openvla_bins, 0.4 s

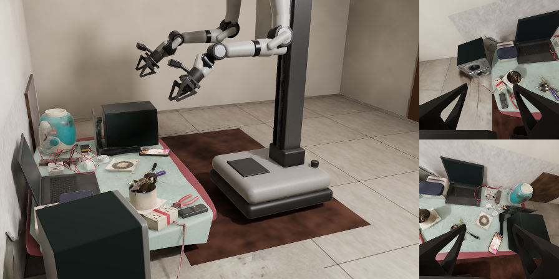R -344 -335 1973, -74 66 8, -36 -50 79, 89. L -129 -154 1480, -65 74 -15, -35 -12 93, 89. Base. Camera 873, 0 -94 -34

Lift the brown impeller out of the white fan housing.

128 128 128 128 128 128 252 128 128 128 128 128 128 252 143 126 128
